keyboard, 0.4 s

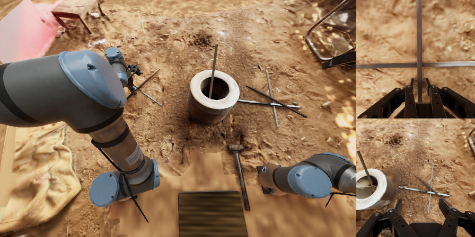R 565 321 350, -4 87 49, 100 2 4, 87. L -312 729 529, 0 100 0, 79 0 -62, 31. Camera 749, 1 91 40, 100 -1 0

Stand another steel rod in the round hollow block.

L> x31
